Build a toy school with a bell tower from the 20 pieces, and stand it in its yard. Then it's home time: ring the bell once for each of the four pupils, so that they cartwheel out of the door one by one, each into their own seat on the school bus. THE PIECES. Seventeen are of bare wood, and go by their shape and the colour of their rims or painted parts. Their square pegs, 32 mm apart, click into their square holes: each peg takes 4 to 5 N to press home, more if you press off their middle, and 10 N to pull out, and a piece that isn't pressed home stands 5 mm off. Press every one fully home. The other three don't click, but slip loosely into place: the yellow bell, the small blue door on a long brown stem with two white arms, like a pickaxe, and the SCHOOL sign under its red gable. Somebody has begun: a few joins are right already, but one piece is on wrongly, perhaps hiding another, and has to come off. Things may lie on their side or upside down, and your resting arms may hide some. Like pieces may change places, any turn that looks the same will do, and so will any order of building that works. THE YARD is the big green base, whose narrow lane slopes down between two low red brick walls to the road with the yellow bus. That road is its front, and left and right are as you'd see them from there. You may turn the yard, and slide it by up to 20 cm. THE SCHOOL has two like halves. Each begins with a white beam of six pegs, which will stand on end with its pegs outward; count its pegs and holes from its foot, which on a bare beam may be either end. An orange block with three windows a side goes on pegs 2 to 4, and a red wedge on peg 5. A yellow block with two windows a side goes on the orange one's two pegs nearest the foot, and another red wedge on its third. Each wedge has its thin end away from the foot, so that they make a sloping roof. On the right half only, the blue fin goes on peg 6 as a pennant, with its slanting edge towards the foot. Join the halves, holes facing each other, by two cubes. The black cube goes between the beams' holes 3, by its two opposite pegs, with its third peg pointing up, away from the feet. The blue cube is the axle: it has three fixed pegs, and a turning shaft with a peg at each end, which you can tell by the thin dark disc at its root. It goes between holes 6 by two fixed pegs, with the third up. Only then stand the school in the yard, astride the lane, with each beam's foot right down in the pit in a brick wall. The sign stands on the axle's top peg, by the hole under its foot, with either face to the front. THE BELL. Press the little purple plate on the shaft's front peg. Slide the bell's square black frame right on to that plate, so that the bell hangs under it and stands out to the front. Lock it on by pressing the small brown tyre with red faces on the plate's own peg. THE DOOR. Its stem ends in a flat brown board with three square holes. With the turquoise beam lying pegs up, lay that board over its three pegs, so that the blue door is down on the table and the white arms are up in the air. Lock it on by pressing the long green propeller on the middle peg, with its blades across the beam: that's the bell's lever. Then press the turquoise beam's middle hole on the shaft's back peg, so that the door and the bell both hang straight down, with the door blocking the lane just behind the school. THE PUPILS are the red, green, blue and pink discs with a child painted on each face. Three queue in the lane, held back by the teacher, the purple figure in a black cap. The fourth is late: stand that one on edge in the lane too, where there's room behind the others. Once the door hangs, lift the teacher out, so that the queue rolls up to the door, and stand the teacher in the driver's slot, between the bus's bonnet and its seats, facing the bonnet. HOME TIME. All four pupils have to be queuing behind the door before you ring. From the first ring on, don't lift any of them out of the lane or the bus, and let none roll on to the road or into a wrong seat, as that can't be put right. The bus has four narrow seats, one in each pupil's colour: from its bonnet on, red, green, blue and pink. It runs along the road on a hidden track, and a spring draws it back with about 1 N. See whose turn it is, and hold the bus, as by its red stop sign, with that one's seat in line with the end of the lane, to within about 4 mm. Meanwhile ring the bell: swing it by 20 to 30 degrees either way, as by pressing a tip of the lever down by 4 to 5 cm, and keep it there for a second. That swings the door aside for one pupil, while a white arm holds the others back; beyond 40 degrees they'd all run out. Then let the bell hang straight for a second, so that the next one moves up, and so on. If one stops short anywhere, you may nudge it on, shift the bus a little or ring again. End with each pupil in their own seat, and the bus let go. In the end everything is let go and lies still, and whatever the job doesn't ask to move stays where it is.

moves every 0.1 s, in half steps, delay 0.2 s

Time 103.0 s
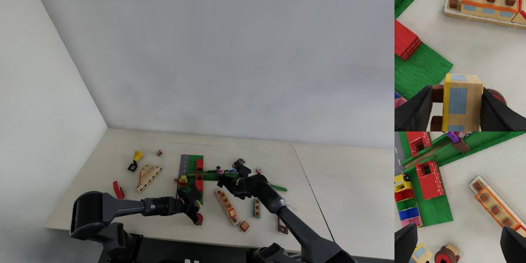C546 R541680334476592531585535460081 L509700322550580532549504413042

R480508501469540508500 L551472516535542491490
R480508501468540506500 L549476515535540491490
R480510501468540506500 L545482513537540491490
R478512502468540504500 L543486513538540493490
R478516502468538504500 L541490513538538493490
